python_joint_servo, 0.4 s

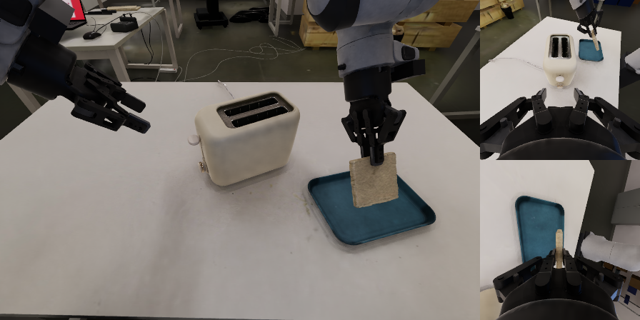R joints 4 8 2 -137 -6 107 39, 329 -235 134, -60 -16 -78, -75 -22 62, 14. L joints -10 -34 22 -171 -48 140 68, 344 198 214, 28 -61 -74, -91 -41 0, 60. Camera 22 14 429, 70 2 -71, 2 -100 -1
right.servo_j([0.069, 0.137, 0.043, -2.388, -0.105, 1.864, 0.680])
right.gripper.move(0.014)
left.servo_j([-0.173, -0.591, 0.386, -2.989, -0.840, 2.450, 1.193])
left.gripper.move(0.060)

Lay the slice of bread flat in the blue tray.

right.servo_j([0.056, 0.193, 0.027, -2.377, -0.125, 1.868, 0.678])
